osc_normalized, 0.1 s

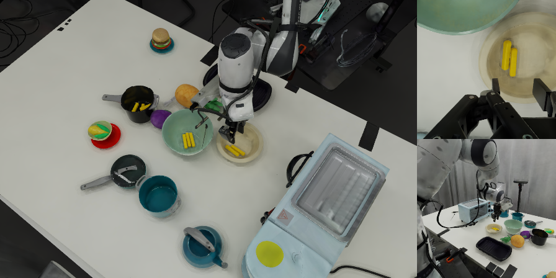R 612 225 110, 5 17 -99, -98 -18 -8, 45. Camera 995 513 981, -31 -34 -89, -74 67 1

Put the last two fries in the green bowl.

[-0.006, 0.008, -0.013, 0.003, -0.002, 0.012, -0.02]
